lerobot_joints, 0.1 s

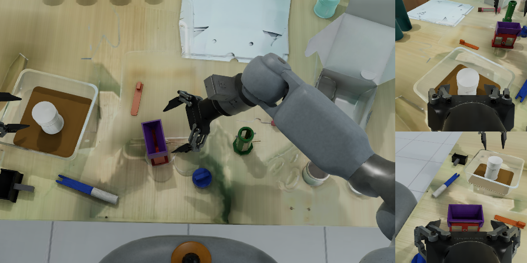R joints -7 60 -43 75 23 -14 -63, 472 61 114, -17 69 -71, 97 25 1, 101. L joints -21 -22 91 -61 -62 -15 60, 510 405 114, 28 -65 -71, -92 -39 0, 71. Camera 91 -19 1251, 32 1 -95, 3 -100 0
{"right_j1.pos": -7.4, "right_j2.pos": 60.1, "right_j3.pos": -42.6, "right_j4.pos": 75.3, "right_j5.pos": 22.7, "right_j6.pos": -13.8, "right_j7.pos": -63.4, "right_grip.pos": 99, "left_j1.pos": -21.2, "left_j2.pos": -21.8, "left_j3.pos": 91.2, "left_j4.pos": -61.2, "left_j5.pos": -61.9, "left_j6.pos": -14.6, "left_j7.pos": 59.9, "left_grip.pos": 70}

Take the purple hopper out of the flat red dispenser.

{"right_j1.pos": -8.1, "right_j2.pos": 61.8, "right_j3.pos": -43.2, "right_j4.pos": 74.2, "right_j5.pos": 22.2, "right_j6.pos": -13.7, "right_j7.pos": -62.1, "right_grip.pos": 100, "left_j1.pos": -21.2, "left_j2.pos": -21.8, "left_j3.pos": 91.2, "left_j4.pos": -61.2, "left_j5.pos": -61.9, "left_j6.pos": -14.5, "left_j7.pos": 59.9, "left_grip.pos": 70}
